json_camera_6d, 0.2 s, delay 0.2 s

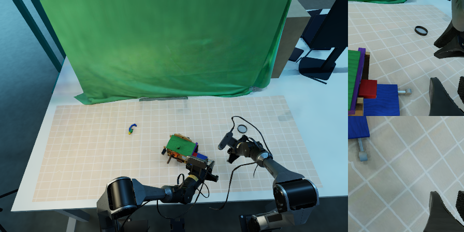R 277 159 1037, -11 16 98, 57 -80 19, 23. L 156 205 943, 58 -39 72, 81 26 -52, 24. Camera 1027, -2 -56 -83
{"right": {"position": [0.277, 0.159, 1.037], "rotation": [-0.818, -0.576, 0.002, 0.566, -0.803, 0.188], "gripper": 0.023}, "left": {"position": [0.156, 0.205, 0.943], "rotation": [-0.013, -0.884, -0.467, 0.814, 0.262, -0.519], "gripper": 0.024}}

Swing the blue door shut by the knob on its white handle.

{"right": {"position": [0.234, 0.189, 1.018], "rotation": [-0.832, -0.553, -0.053, 0.487, -0.772, 0.409], "gripper": 0.023}, "left": {"position": [0.117, 0.209, 0.949], "rotation": [0.010, -0.808, -0.589, 0.900, 0.265, -0.348], "gripper": 0.024}}
